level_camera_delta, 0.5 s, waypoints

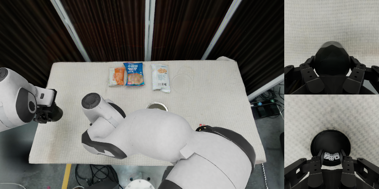R -187 857 191, -4 100 -7, 77 -1 -63, 35. L -423 737 238, -1 100 -1, -1 -1 -100, 68. Camera 882, 1 91 41, 100 -1 0

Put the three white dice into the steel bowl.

R500500500500500500495 L500500500500500500460
